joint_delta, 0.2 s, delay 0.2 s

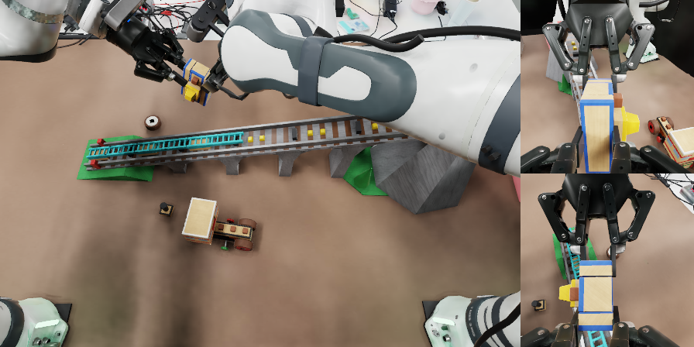R joints 78 25 -33 -93 41 140 -43, 487 90 324, 17 52 -84, 93 -37 -4, 32. L joints 14 20 -35 -104 -51 107 113, 510 149 318, -34 -80 -50, -93 37 3, 31. Camera -1 -5 847, 45 -3 -89, 0 -100 3

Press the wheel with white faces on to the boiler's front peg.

R500500500500501500500469 L500500500500500500500526
